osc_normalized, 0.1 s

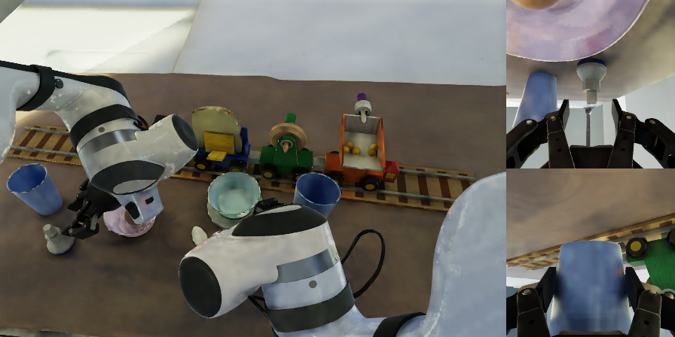R 377 -51 112, 67 -41 -61, 55 83 5, 66. L 349 424 87, -18 77 -61, -97 -23 0, 56. Camera 9 2 705, 63 8 -77, 9 -100 -3

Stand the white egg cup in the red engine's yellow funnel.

[-0.023, 0.003, -0.034, -0.022, -0.026, 0.012, 0.39, 0.000, 0.000, 0.000, 0.000, 0.000, 0.000, -0.29]
